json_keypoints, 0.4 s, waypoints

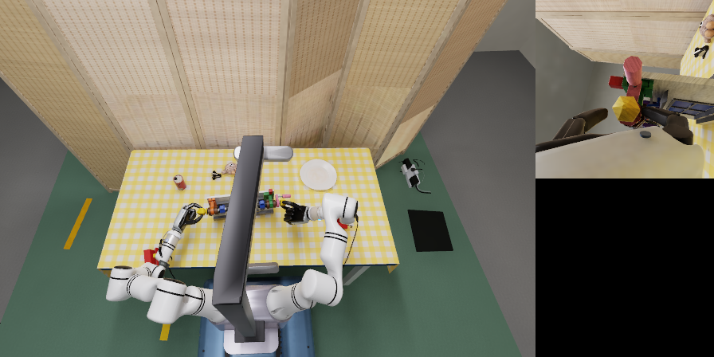R 432 -149 195, 51 82 25, 18 19 -97, 39, tips -7 70 134, -6 130 141, -14 89 85, -32 88 81, -51 93 79. L 405 215 192, 13 -96 25, 99 14 3, 25, tips 13 73 133, 16 122 140, 20 86 84, 37 87 77, 56 94 73. Camera -163 -44 1365, 53 -3 -85, -5 -100 1
{"right": {"points": [370.9, -247.3, 164.1, 426.9, -154.3, 223.2, 437.6, -143.3, 165.9], "thumb": [-7.2, 69.9, 134.0], "index": [-5.7, 130.0, 141.0], "middle": [-13.8, 88.7, 85.3], "ring": [-31.9, 88.1, 81.1], "little": [-51.0, 93.2, 78.5]}, "left": {"points": [389.4, 330.3, 161.7, 426.9, 218.2, 192.4, 382.5, 212.0, 190.9], "thumb": [12.9, 73.4, 133.0], "index": [15.6, 121.7, 140.2], "middle": [20.3, 86.5, 84.1], "ring": [37.4, 87.5, 77.2], "little": [55.5, 93.8, 72.5]}}

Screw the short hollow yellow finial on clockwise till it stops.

{"right": {"points": [394.3, -244.7, 133.2, 414.7, -157.0, 219.0, 454.5, -142.1, 169.4], "thumb": [-7.2, 70.0, 134.0], "index": [-5.7, 129.9, 140.9], "middle": [-13.9, 88.7, 85.4]}, "left": {"points": [389.4, 330.4, 161.8, 414.7, 216.6, 192.1, 394.9, 213.8, 191.4], "thumb": [12.9, 73.1, 133.0], "index": [15.6, 121.1, 140.0], "middle": [20.2, 86.5, 83.9]}}
